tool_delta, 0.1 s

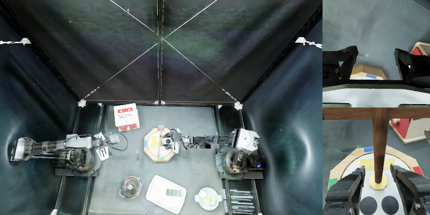R 14 1133 320, -92 37 11, 12 -1 99, 41. L -302 1069 254, 20 98 9, -39 0 92, 64. Camera 1247, 1 90 44, 100 -1 0

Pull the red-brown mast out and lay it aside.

R503500506500501500499 L500500500
